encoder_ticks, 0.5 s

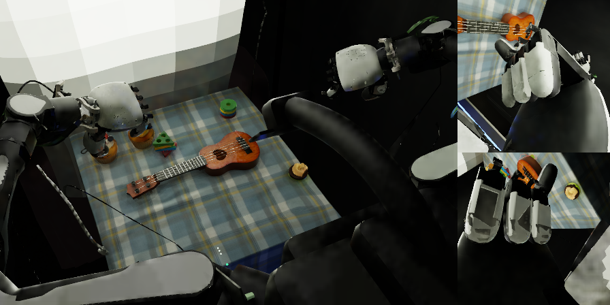R joints -27 -27 75 -90 62 -16, 414 -367 153, 1 0 -100, -45 -90 -1, 58, tips 40 116 72, 44 36 86, 26 79 3, 39 82 -12, 57 74 -22. L joints 2 -51 77 111 -57 -11, 472 168 171, 4 -6 -100, 19 -98 7, 52, tips 22 -111 82, 23 -38 89, 19 -76 14, 35 -75 4, 52 -75 -7. Camera -245 248 857, 62 -29 -73, -42 -91 0
1745,1738,2903,1026,2755,1862,58,40,116,72,44,36,86,26,79,3,39,82,-12,57,74,-22,2071,1464,2925,3311,1402,1927,52,22,-111,82,23,-38,89,19,-76,14,35,-75,4,52,-75,-7

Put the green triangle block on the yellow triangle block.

done
